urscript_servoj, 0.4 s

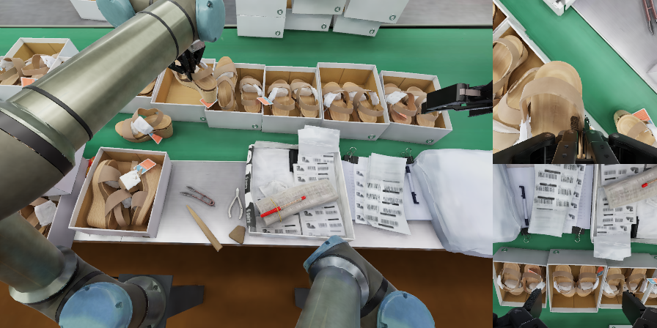R joints 44 -126 110 -95 -71 -40, 373 -376 406, 46 0 -89, 2 100 1, 87. L joints 67 -72 77 -97 -90 -67, 630 190 254, 1 1 -100, -70 72 0, 6. Camera 68 -3 757, 46 2 -89, 3 -100 -1
servoj([0.7735, -2.2077, 1.9270, -1.6550, -1.2399, -0.6983]) # right
rq_move(1) # right
servoj([1.1667, -1.2502, 1.3494, -1.6904, -1.5633, -1.1625]) # left
rq_move(239) # left

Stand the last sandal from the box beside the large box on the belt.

servoj([1.0236, -1.4280, 1.5993, -1.7891, -1.5540, -1.9239]) # left
rq_move(255) # left
